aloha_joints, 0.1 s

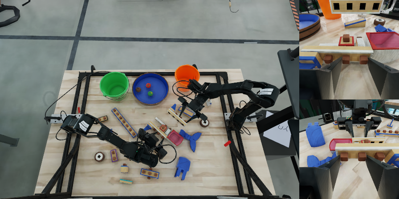R joints -35 88 33 -17 -63 -71, 22 -169 94, -64 64 -43, 71 71 2, 45. L joints -23 130 75 1 -58 -48, -61 -34 35, 65 -63 -43, -70 -71 -2, 45. Camera -297 9 1021, 43 1 -90, -1 -100 -2
[-0.409, 2.275, 1.313, 0.022, -1.019, -0.838, 0.57, -0.619, 1.541, 0.578, -0.303, -1.105, -1.238, 0.57]

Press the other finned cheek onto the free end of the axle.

[-0.409, 2.275, 1.313, 0.022, -1.019, -0.838, 0.36, -0.619, 1.544, 0.580, -0.306, -1.105, -1.240, 0.36]
